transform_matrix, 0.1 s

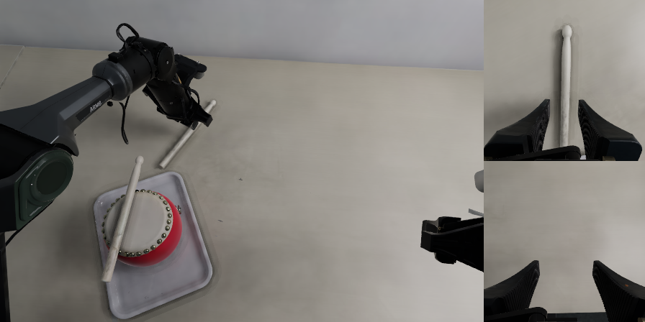R 216 -310 214, 48 0 -88, -1 -100 0, 68. L 483 143 56, 17 -8 -98, -44 -90 0, 36. Camera 82 -23 619, 47 4 -88, 9 -100 0
right matrix: 0.878 -0.005 0.478 0.216 -0.006 -1.000 0.000 -0.310 0.478 -0.003 -0.878 0.214; gripper: 0.068
left matrix: 0.884 -0.437 0.165 0.483 -0.430 -0.899 -0.076 0.143 0.182 -0.004 -0.983 0.056; gripper: 0.036

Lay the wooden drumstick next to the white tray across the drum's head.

right matrix: 0.879 -0.004 0.478 0.216 -0.005 -1.000 0.000 -0.310 0.478 -0.003 -0.879 0.214
left matrix: 0.885 -0.440 0.155 0.481 -0.434 -0.898 -0.073 0.141 0.171 -0.003 -0.985 0.032
